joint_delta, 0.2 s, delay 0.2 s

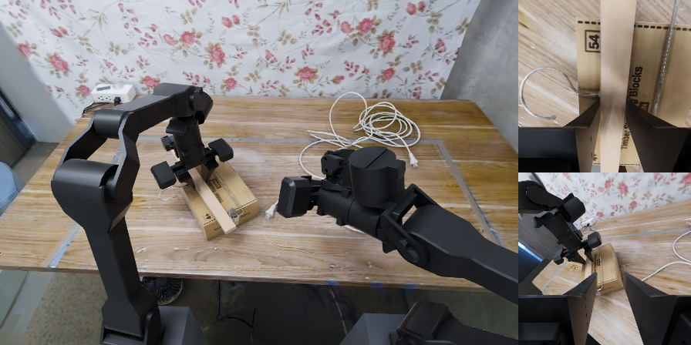R joints 45 48 34 -8 3 29, 233 -32 211, 70 61 -37, 45 -78 -44, 32. L joints -9 107 85 -68 0 -45, 340 196 83, 0 0 -100, 59 -81 0, 25. Camera -133 19 627, 68 3 -73, 4 -100 -1

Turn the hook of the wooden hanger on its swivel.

L500497517481500500475
